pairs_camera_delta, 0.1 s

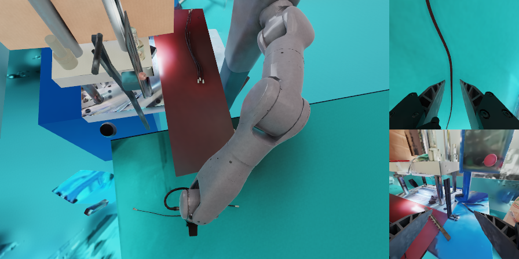R -111 -720 931, -81 59 5, -55 -79 27, 82. L -25 319 782, -14 47 87, 5 88 -47, 29. Camera 863, 6 -33 -94

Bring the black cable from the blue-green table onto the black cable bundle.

L: position x=+0 y=+0 z=+3 rotation rx=+0.6 ry=+0.3 rz=-0.1 grip=+1
